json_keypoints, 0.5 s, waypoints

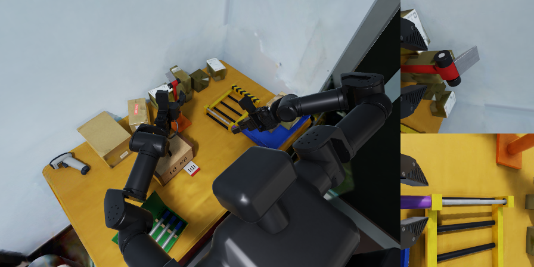R 389 -414 63, 54 4 -84, 6 -100 0, 50. L 643 -226 255, 67 -69 -28, -72 -69 0, 56. Camera 21 188 1002, 41 -38 -83, -68 -73 0
{"right": {"points": [324.8, -418.1, 164.5, 387.1, -378.8, 63.4, 391.6, -448.8, 63.3]}, "left": {"points": [563.3, -143.1, 288.0, 615.9, -252.6, 255.0, 670.6, -199.8, 254.7]}}

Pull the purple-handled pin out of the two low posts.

{"right": {"points": [322.9, -419.3, 157.0, 385.7, -405.2, 55.3, 387.0, -425.1, 55.3]}, "left": {"points": [571.7, -153.1, 284.7, 623.7, -262.7, 251.7, 678.2, -211.1, 251.4]}}
